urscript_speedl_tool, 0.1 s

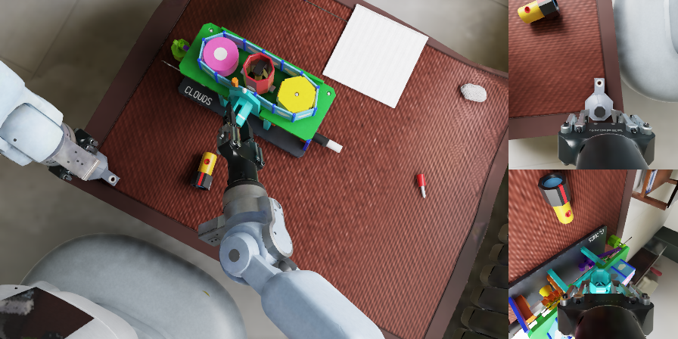R -32 994 254, -9 50 86, -62 -71 34, 37. L -325 1074 177, 0 100 0, -57 0 -82, 42. Camera 1118, 0 99 15, 100 0 0

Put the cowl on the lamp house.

speedl(in_tool([0.000, 0.000, 0.000, 0.00, 0.00, 0.00]), a=5) # right
rq_move(255) # right
speedl(in_tool([0.007, -0.001, 0.006, 0.00, 0.04, 0.00]), a=5) # left
rq_move(255) # left
